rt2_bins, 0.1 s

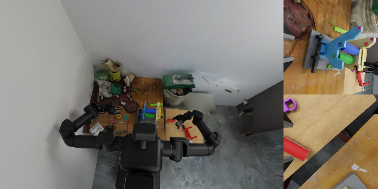R 324 -345 90, -3 33 -94, 66 72 23, 49. L 339 251 221, 15 -76 -63, -98 -20 0, 30. Camera -85 14 1424, 47 2 -88, 9 -100 2

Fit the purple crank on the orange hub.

0 127 122 124 120 122 137 136 128 128 128 128 128 128 182
